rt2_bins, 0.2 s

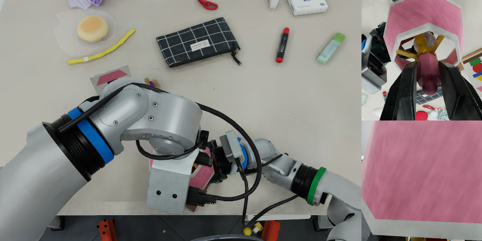R 230 9 147, -9 98 19, 100 10 0, 46. L 227 11 234, 15 -6 -99, 35 94 -1, 22. Camera 76 32 671, 43 -7 -90, -15 -99 0

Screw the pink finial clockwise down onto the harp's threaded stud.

0 128 128 128 128 128 128 255 128 128 128 128 128 127 255
